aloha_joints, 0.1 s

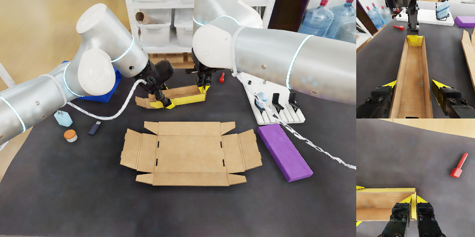R joints 11 -83 17 46 -60 10 31, 818 -57 32, 0 2 -100, 22 -98 -2, 8. L joints 27 -70 -41 65 64 28 53, 782 70 18, 11 -49 -87, -97 -23 0, 67. Camera 173 35 595, 67 0 -75, -1 -100 -1
[0.465, -1.216, -0.723, 1.126, 1.122, 0.490, 0.926, 0.79, 0.188, -1.453, 0.304, 0.804, -1.044, 0.179, 0.548, 0.10]

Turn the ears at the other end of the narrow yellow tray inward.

[0.510, -1.148, -0.737, 1.186, 1.102, 0.484, 0.940, 0.80, 0.187, -1.460, 0.303, 0.804, -1.043, 0.177, 0.548, 0.00]
